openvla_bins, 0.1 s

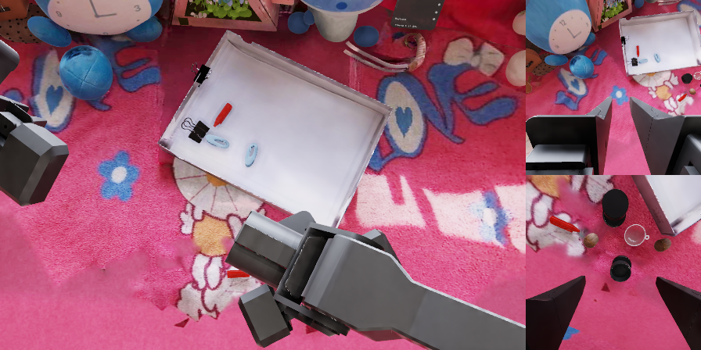R 67 147 621, 0 25 97, 90 -42 11, 84. L -238 -57 484, 25 -12 96, 81 57 -13, 21. Camera 698, 0 -24 -97

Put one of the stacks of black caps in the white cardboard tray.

129 129 132 128 128 128 227 128 128 128 128 128 128 64
